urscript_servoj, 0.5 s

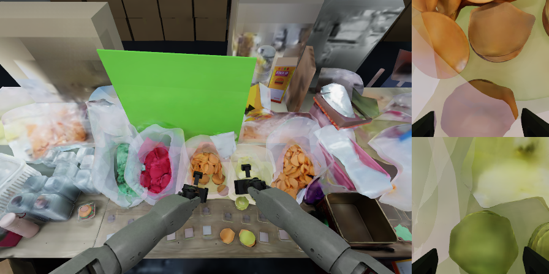R joints -13 -25 44 74 -55 -34 -26, 565 -139 41, 48 9 -87, 13 -99 -3, 74. L joints 17 28 -57 -76 61 30 -32, 533 103 30, 49 -9 -87, -21 -98 -2, 75. Torso joints -100. Base. Camera 159 59 943, 63 0 -78, 0 -100 0
servoj([-0.2305, -0.4386, 0.7630, 1.2946, -0.9641, -0.5995, -0.4619]) # right
rq_move(46) # right
servoj([0.3049, 0.4912, -0.9967, -1.3315, 1.0710, 0.5205, -0.5546]) # left
rq_move(43) # left
set_torso([-0.100])
set_base([0.000, 0.000, 0.0000])

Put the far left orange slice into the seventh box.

servoj([0.3184, 0.4797, -1.0050, -1.3001, 1.0592, 0.5088, -0.5343]) # left
rq_move(39) # left
